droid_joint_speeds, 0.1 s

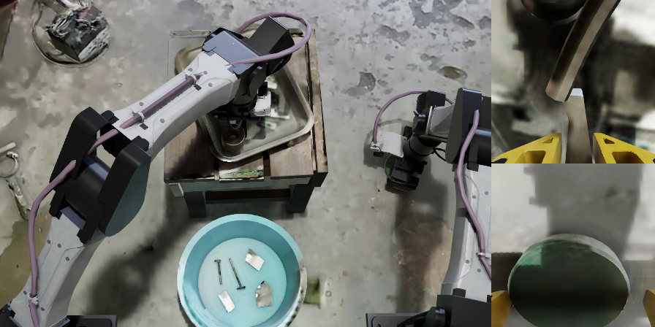R joints -13 176 104 -18 1 -84, 405 -402 27, -1 -1 -100, 95 -32 0, 94. L joints -40 140 118 -61 -6 -39, 399 1 362, 17 0 -99, 0 -100 0, 19. Camera 16 -4 1201, 32 0 -95, -1 -100 0

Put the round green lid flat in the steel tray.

[0.00, 0.00, -0.01, 0.00, 0.00, 0.00, 0.00, 0.00, 0.02, 0.02, -0.01, 0.00, 0.00, 1.00]
